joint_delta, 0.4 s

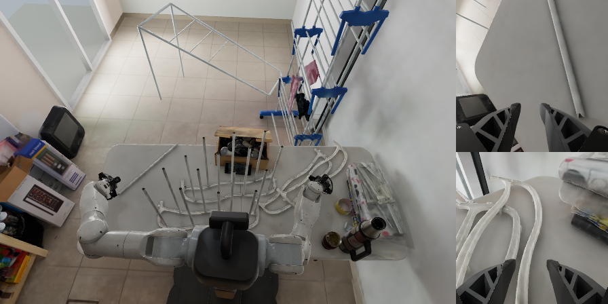R joints -76 -69 104 -72 31 30 -27, 518 -553 75, 62 -56 -55, -67 -74 0, 36. L joints 75 -5 -49 -61 -22 -4 -27, 414 669 121, 61 13 -78, -62 -53 -57, 21. Camera -193 -2 1379, 56 2 -83, 6 -100 1

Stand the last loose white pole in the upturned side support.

L498391427594503598402501
